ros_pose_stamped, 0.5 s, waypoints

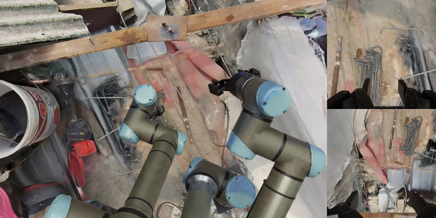R 372 -272 529, 47 0 -88, 1 100 1, 87. L 400 3 174, -8 5 -100, 8 100 5, 50. Camera 172 21 1499, 18 -7 -98, -37 -93 0
right_pose: {position: {x: 0.3716, y: -0.2717, z: 0.5290}, orientation: {x: 0.006, y: 0.970, z: 0.002, w: 0.245}}
right_gripper: {position: 0.0871}
left_pose: {position: {x: 0.4000, y: 0.0034, z: 0.1745}, orientation: {x: -0.037, y: -0.998, z: -0.026, w: 0.041}}
left_gripper: {position: 0.0502}

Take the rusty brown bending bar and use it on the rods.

left_pose: {position: {x: 0.4124, y: -0.1435, z: 0.0202}, orientation: {x: -0.050, y: -0.983, z: -0.030, w: 0.175}}
